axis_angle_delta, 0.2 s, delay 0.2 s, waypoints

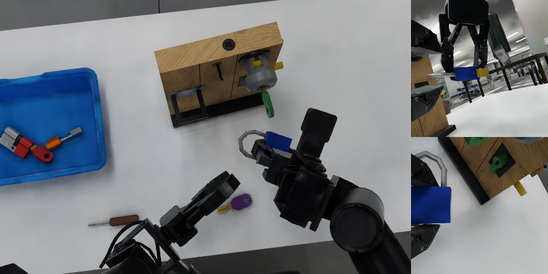R 417 -126 148, 45 1 -89, -38 -90 -20, 53. L 365 -26 161, 57 -82 5, 29 14 -95, 48. Camera 233 38 1178, 22 -2 -98, -11 -99 0

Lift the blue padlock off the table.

right position: -1.0 3.1 1.0; rotation: 0.45 -0.23 -0.86 5.0; gripper: 1.2
left position: 0.0 0.0 0.0; rotation: -0.48 -0.78 -0.41 0.1; gripper: 4.9
